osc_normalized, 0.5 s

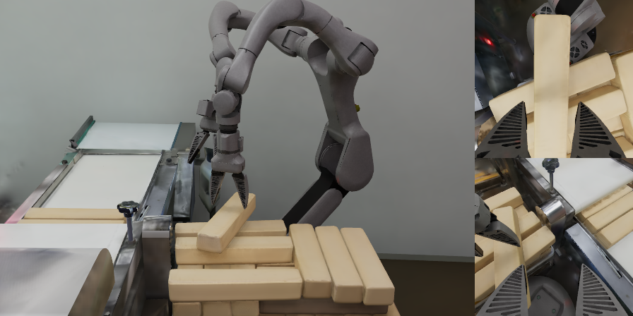R 505 78 247, 39 29 -88, 59 -81 0, 99. L 470 244 168, 0 1 -100, -78 62 1, 96. Camera 977 1682 876, -33 -88 -34, -94 35 0

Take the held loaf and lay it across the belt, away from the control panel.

[-0.181, 0.390, -0.068, 0.001, -0.001, 0.216, -0.64, 0.081, 0.339, 0.210, 0.007, 0.005, -0.387, -0.49]
